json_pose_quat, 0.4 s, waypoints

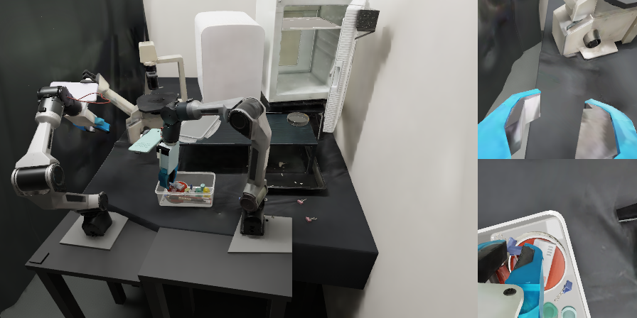R 125 41 68, 9 22 -97, 96 -26 3, 19. L 270 324 202, 72 2 -69, 6 -100 3, 40. Camera -714 -240 786, 81 2 -58, 3 -100 1
{"right": {"position": [0.125, 0.041, 0.068], "rotation": [0.060, -0.788, -0.604, -0.103], "gripper": 0.019}, "left": {"position": [0.270, 0.324, 0.202], "rotation": [0.002, 0.919, 0.036, 0.393], "gripper": 0.040}}

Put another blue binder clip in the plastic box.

{"right": {"position": [0.128, 0.042, 0.070], "rotation": [0.058, -0.787, -0.604, -0.108], "gripper": 0.030}, "left": {"position": [0.270, 0.324, 0.203], "rotation": [0.002, 0.919, 0.037, 0.393], "gripper": 0.041}}
